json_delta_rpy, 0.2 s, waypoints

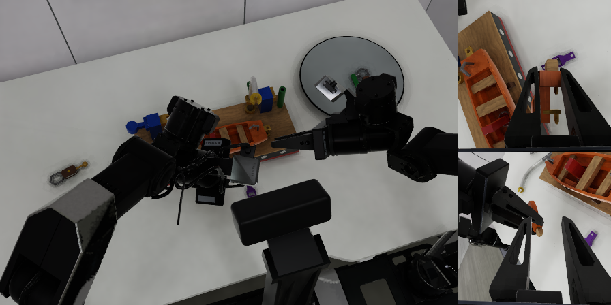R 251 -97 154, 36 87 -34, 47 -48 -74, 28. L 226 -17 111, -1 -67 -75, -87 38 -33, 23. Camera -105 101 902, 43 -13 -89, -28 -96 0

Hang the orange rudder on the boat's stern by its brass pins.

{"right": {"position": {"x": -11.6, "y": 13.8, "z": -5.0}, "rotation": {"roll": 0.5, "pitch": 0.8, "yaw": 1.4}, "grip": 0.31}, "left": {"position": {"x": 2.5, "y": 1.4, "z": 8.0}, "rotation": {"roll": -0.9, "pitch": -0.1, "yaw": -3.4}, "grip": 0.00}}
